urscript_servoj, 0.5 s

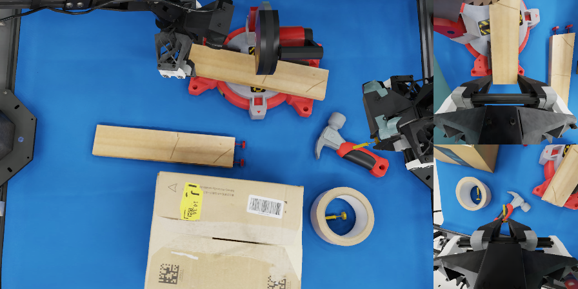R joints -13 -40 63 14 52 -22, -7 -288 112, -13 23 -96, 98 19 -9, 13. L joints 29 19 17 -24 40 56, 170 52 58, -7 -33 -94, -98 19 0, 61. Camera -178 7 784, 23 0 -97, 2 -100 1
servoj([-0.2193, -0.6906, 1.0941, 0.2431, 0.9156, -0.3760]) # right
rq_move(205) # right
servoj([0.5091, 0.3278, 0.3045, -0.4131, 0.6896, 0.9859]) # left
rq_move(27) # left

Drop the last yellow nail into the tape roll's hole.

servoj([0.3043, -0.4605, 0.8881, 0.0713, 0.9659, 0.0122]) # right
rq_move(255) # right
servoj([0.5107, 0.3278, 0.3045, -0.4130, 0.6896, 0.9859]) # left
rq_move(85) # left
